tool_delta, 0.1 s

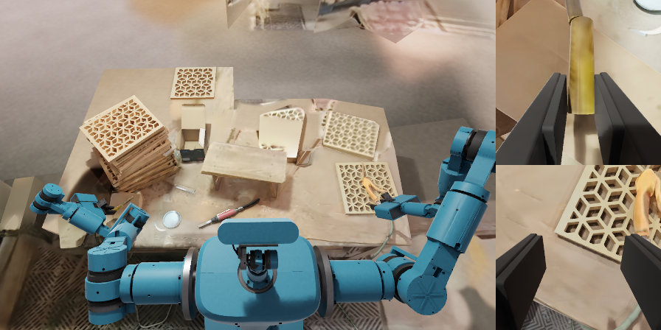R 540 1113 505, -22 85 48, 91 0 41, 46. L -621 1175 509, 42 85 32, 60 0 -80, 15. Camera 1314, -1 84 54, 100 1 0

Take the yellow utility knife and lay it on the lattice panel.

R500500500500500500501 L509500507499499504485
